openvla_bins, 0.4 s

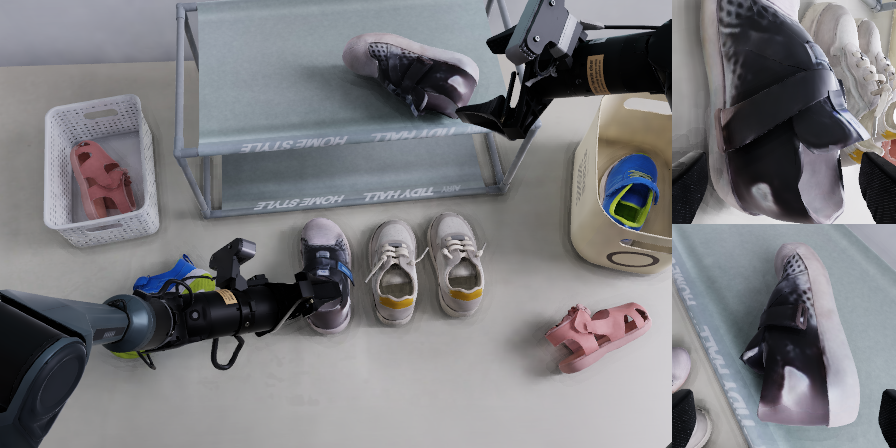R 177 -173 716, -67 -9 74, 43 -86 28, 98. L -35 105 833, 73 -3 68, 62 -37 -69, 87. Camera 855, 0 -43 -90

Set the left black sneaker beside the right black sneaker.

128 128 128 128 128 128 254 98 120 106 141 114 124 226
